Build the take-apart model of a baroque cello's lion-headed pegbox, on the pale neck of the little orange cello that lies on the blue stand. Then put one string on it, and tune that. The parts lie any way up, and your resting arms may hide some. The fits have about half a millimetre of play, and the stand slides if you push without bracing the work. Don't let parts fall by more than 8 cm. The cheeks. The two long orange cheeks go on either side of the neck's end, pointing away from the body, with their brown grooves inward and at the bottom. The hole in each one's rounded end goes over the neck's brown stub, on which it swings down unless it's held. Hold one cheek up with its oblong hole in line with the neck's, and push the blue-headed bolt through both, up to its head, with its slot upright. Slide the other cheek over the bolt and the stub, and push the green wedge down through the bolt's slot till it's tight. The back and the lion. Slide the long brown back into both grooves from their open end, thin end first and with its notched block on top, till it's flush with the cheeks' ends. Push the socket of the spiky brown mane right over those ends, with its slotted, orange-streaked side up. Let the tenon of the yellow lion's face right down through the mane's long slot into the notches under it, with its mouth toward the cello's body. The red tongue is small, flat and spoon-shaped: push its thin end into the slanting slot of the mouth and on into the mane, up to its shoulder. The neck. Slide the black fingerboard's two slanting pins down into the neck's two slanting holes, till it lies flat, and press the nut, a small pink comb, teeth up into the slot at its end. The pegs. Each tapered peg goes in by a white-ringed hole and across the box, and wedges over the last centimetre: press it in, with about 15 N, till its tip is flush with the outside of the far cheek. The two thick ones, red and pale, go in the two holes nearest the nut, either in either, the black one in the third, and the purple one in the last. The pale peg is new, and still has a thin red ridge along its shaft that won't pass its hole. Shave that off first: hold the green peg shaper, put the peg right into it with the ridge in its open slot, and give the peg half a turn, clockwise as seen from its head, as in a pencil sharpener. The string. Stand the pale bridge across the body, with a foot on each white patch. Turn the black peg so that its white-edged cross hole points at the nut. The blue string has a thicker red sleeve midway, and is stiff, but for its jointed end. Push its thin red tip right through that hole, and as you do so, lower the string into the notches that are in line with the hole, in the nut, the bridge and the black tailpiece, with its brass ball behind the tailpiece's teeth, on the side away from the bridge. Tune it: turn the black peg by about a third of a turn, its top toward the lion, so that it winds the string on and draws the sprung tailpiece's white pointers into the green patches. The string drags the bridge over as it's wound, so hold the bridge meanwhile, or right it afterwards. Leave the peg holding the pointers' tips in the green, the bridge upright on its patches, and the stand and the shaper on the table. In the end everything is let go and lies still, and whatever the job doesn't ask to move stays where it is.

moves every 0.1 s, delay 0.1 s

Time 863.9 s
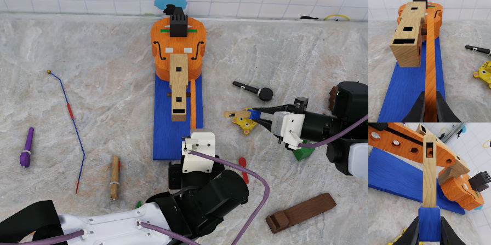C562 R540683350411526537512435575018 L508683337499535594600501500009

L502500499
L502500499
L502500499
L502500499
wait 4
L503501499
L506501498
L506501498
L506500498
L503500499
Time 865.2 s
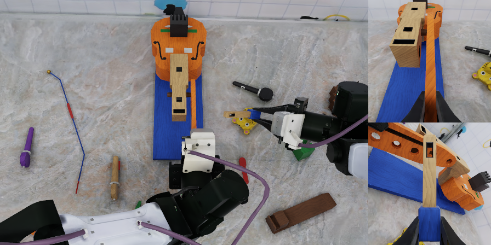C562 R540683350411526537512435575018 L508683337499534594600499501009

L501501499
hold
hold
hold
hold
hold
hold
L503501498
L506501498
L506501498
L506500498
L503501499
L501501499
hold
hold
hold
hold
hold
hold
L503501498
L506501498
L506501498
L506500498
L503501499
L500501500
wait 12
R502515482490498492490 L506500496499500501492
R504530463480496484490 L512499493
R508532449473495475490 L517497492
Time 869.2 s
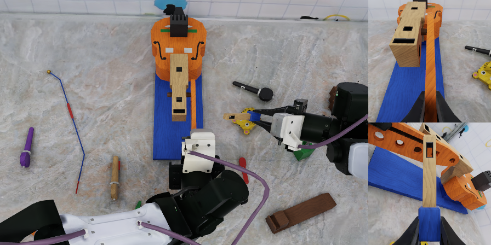C562 R540687347412533534508440580018 L508683337499535594600500501009

R512525440471494469490 L520495494
R515519438472494466490 L516494495501500500492
R516519436471494466490 L510495497
R516521434470494466490 L504496498
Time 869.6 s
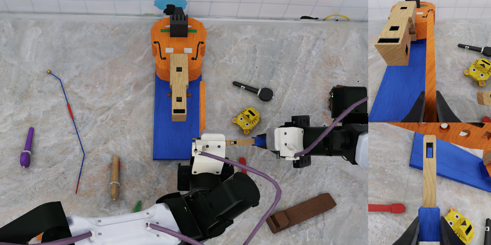C562 R544694333428567517488464593018 L513683336501536593600501499009

R517520436470495466490 L504496499
R515515443474495469490 L504496499
R513511450478495472490 L504496499
R509513464485497480490 L504496499
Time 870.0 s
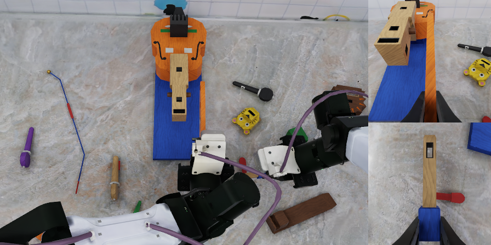C562 R546699320447585497476488596018 L513682336501535594600501499009

R505516476490498486490 L504497499
R503519482492500492490 L502498499
R503524481491501495490
R503522482491501497490
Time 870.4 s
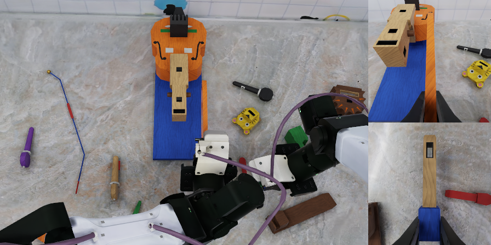C562 R546703317455589492473495596018 L514682335500534594600501500009

R502516486493501497490
R501508490495501498490
R501506491496501498490
R501506490495501498490
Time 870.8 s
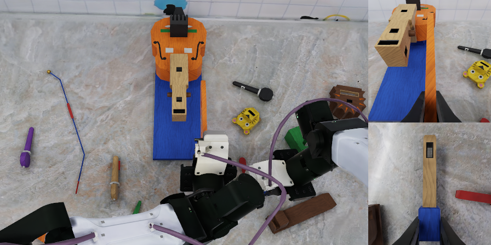C562 R547705316455589491473497596018 L513682335499534594600501500009

R501506489495501498490
R501505490495501498490
R501504491496501499490
R501502494497501499490
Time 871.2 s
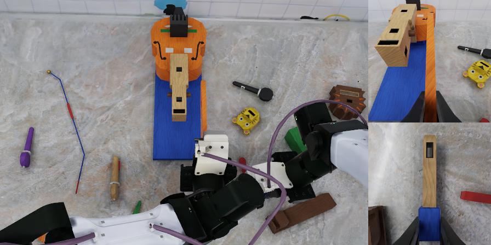C562 R547706314456589489474499596018 L513682335499534594600501500009

R501501495
R500500497
R500500497
R500500497
